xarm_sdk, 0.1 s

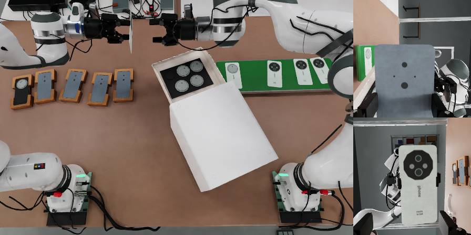R 524 112 398, -2 100 0, 0 0 -100, 89. L 554 200 374, 4 -99 -13, 0 -13 99, 73. Camera -76 3 1047, 35 2 -94, -1 -100 -2
right.set_servo_cartesian([524.4, 111.6, 398.1, -90.2, 0.1, 1.0])
right.set_gripper_position(845)
left.set_servo_cartesian([554.2, 200.0, 373.8, 97.3, -0.4, 2.3])
left.set_gripper_position(694)

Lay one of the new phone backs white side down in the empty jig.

right.set_servo_cartesian([524.3, 110.6, 399.3, -90.1, -0.1, 0.9])
right.set_gripper_position(850)
left.set_servo_cartesian([538.3, 291.6, 335.4, 108.5, 1.5, 2.9])
left.set_gripper_position(590)
